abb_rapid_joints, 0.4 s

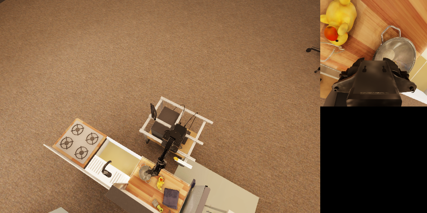R joints -1 6 49 -23 26 -17, 248 -39 32, 15 -20 -97, 57 -78 25, 36. Camera 329 73 1335, -38 -22 -90, -49 87 0
MoveAbsJ [-1.0,5.7,49.1,-22.8,26.1,-17.2], vmax, fine, tool0;
g_MoveTo 35.5;

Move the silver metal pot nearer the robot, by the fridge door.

MoveAbsJ [4.1,2.2,41.7,-16.7,37.0,-23.0], vmax, fine, tool0;
g_MoveTo 49.6;
